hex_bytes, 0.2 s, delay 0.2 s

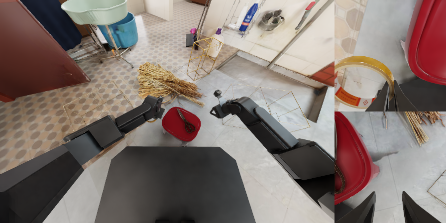R 280 491 282, -20 91 35, 87 1 49, 37. L -74 547 268, 0 100 -1, 93 0 -37, 7. Base. Camera 754, -1 87 50, 100 1 0

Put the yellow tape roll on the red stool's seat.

8008008008008008009E78049F07EB7CA7D684CFFF800800800
